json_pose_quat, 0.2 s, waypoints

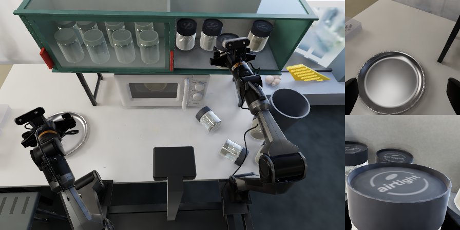R 436 -231 402, 98 13 -18, 14 -99 5, 85. L 165 406 290, 71 45 -55, 55 -84 1, 98. Camera -197 -5 918, 54 -3 -84, -1 -100 2
{"right": {"position": [0.436, -0.231, 0.402], "rotation": [0.025, -0.765, -0.070, -0.640], "gripper": 0.085}, "left": {"position": [0.165, 0.406, 0.290], "rotation": [0.129, -0.842, -0.254, -0.458], "gripper": 0.098}}

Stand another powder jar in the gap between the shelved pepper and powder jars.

{"right": {"position": [0.495, -0.282, 0.391], "rotation": [0.009, -0.724, -0.018, -0.690], "gripper": 0.044}, "left": {"rotation": [0.129, -0.842, -0.254, -0.459], "gripper": 0.099}}
